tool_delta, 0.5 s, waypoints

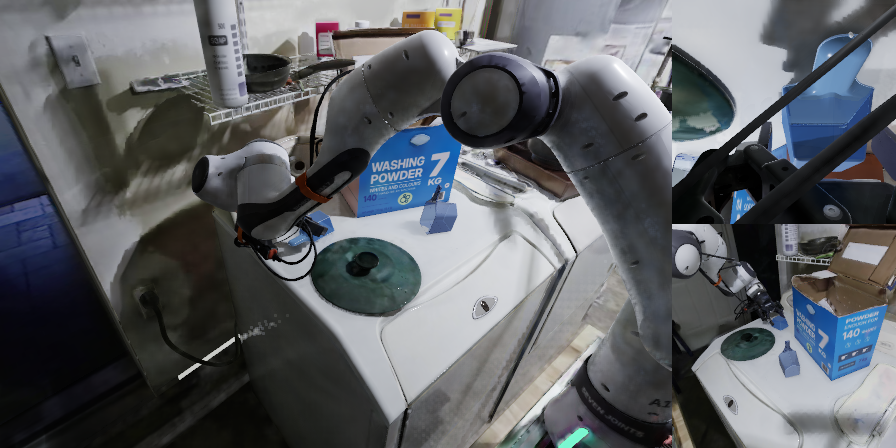R -51 533 756, 56 66 49, -66 0 75, 76. Camera 558, 0 57 82, 100 -1 0

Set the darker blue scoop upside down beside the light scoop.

R420476413489525509512
